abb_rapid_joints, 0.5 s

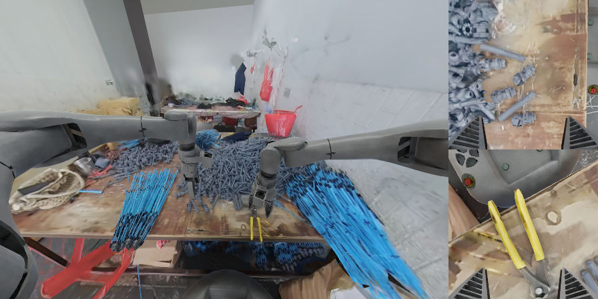R joints 45 -50 -115 -119 -5 -7 70, 419 -135 85, -1 0 -100, 48 88 -1, 77. L joints -41 52 96 -118 -9 66 -78, 473 177 170, 0 0 -100, -100 0 0, 89. Base. Camera 42 28 662, 85 2 -52, 2 -100 1
T_ROB_R: MoveAbsJ [44.7,-50.4,-115.2,-118.5,-5.2,-6.9,69.8], vmax, fine, tool0;
T_ROB_R: g_MoveTo 76.9;
T_ROB_L: MoveAbsJ [-40.6,51.5,95.7,-118.0,-8.5,65.9,-78.2], vmax, fine, tool0;
T_ROB_L: g_MoveTo 88.9;
Set_base [0.0,0.0,0.0];

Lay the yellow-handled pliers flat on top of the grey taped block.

T_ROB_R: MoveAbsJ [45.8,-45.5,-119.8,-112.3,-15.0,16.6,63.2], vmax, fine, tool0;
T_ROB_R: g_MoveTo 71.9;
T_ROB_L: g_MoveTo 89.6;
